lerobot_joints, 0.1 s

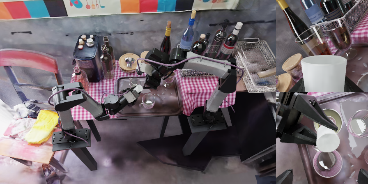R joints 68 90 95 -66 0 -1, 139 -47 266, 18 46 -87, 93 -36 0, 62. L joints -77 100 28 71 -24 27, 161 1 169, 60 -80 -2, -71 -52 -46, 34. Camera -446 76 1081, 54 -7 -84, -13 -99 0
{"right_j1.pos": 68.3, "right_j2.pos": 90.2, "right_j3.pos": 95.4, "right_j4.pos": -65.5, "right_j5.pos": -0.3, "right_j6.pos": -0.6, "right_grip.pos": 69, "left_j1.pos": -77.4, "left_j2.pos": 100.4, "left_j3.pos": 27.8, "left_j4.pos": 71.3, "left_j5.pos": -24.2, "left_j6.pos": 27.1, "left_grip.pos": 38}

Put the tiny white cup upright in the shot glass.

{"right_j1.pos": 68.4, "right_j2.pos": 90.2, "right_j3.pos": 95.4, "right_j4.pos": -65.6, "right_j5.pos": -0.3, "right_j6.pos": -0.7, "right_grip.pos": 69, "left_j1.pos": -78.0, "left_j2.pos": 100.2, "left_j3.pos": 28.9, "left_j4.pos": 75.1, "left_j5.pos": -21.4, "left_j6.pos": 27.9, "left_grip.pos": 0}
